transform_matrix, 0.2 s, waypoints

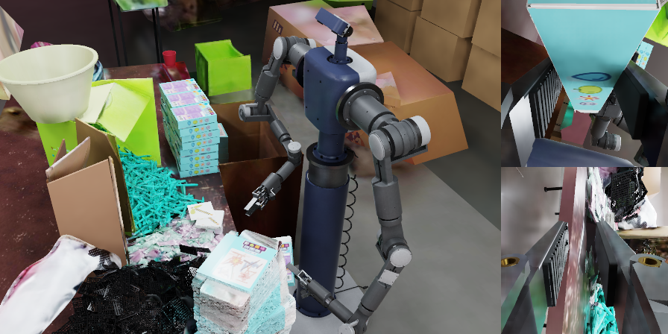R 332 -22 30, 83 52 -20, 21 4 98, 20. L 245 218 -102, 36 -93 8, 34 21 92, 35. Camera 869 1473 1329, -28 -78 -56, -94 34 0
right matrix: -0.522 0.206 0.828 0.332 0.850 0.044 0.525 -0.022 0.071 0.978 -0.198 0.030; gripper: 0.020
left matrix: 0.870 0.336 0.360 0.245 0.304 0.208 -0.929 0.218 -0.387 0.919 0.079 -0.102; gripper: 0.035

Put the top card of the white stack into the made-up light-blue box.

right matrix: -0.498 0.206 0.842 0.333 0.864 0.032 0.503 -0.029 0.077 0.978 -0.194 0.033; gripper: 0.022
left matrix: 0.869 0.338 0.361 0.246 0.303 0.212 -0.929 0.215 -0.391 0.917 0.082 -0.099; gripper: 0.032
